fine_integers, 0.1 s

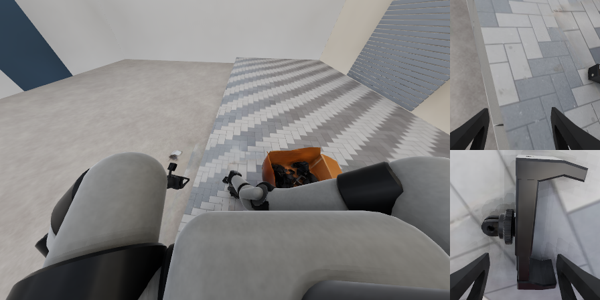R 436 -34 31, -4 -6 -100, 83 -56 0, 61. L 476 305 146, 59 -52 -62, -39 -85 34, 56. Base. Camera 64 59 835, 69 -1 -72, 0 -100 0
43552,-3361,3140,27438,14518,-1038,6134,47557,30529,14562,24362,-3283,9962,5567,0,0,0

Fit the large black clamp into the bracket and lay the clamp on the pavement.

41581,-2667,4291,27653,14630,-1473,6182,47717,30378,15047,24314,-3255,10019,5621,0,0,2
